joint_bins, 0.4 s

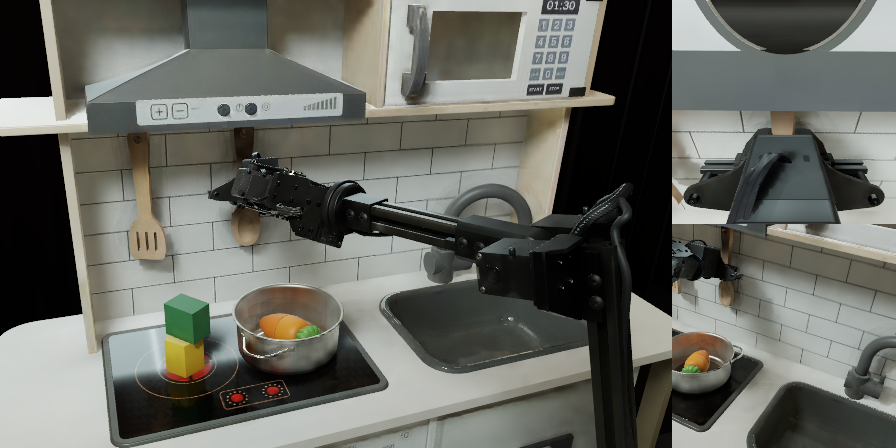R joints 21 16 -9 -63 26 68, 489 118 157, 95 -5 -31, -6 -100 0, 17. Camera -184 328 418, 83 -40 -39, -42 -90 4

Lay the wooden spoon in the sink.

131 120 138 124 127 133 0
